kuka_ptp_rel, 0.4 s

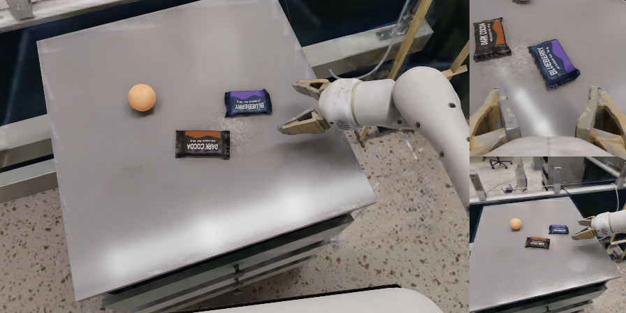R joints -32 26 43 75 30 56 -74, 549 -151 57, 40 71 -58, 89 -44 7, 90. Camera 154 4 740, 40 -4 -91, -12 -99 -1

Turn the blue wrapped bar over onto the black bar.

PTP_REL {A1 19.28, A2 -5.13, A3 -10.20, A4 -4.62, A5 -20.37, A6 14.19, A7 13.47}
GRIP(78.3)
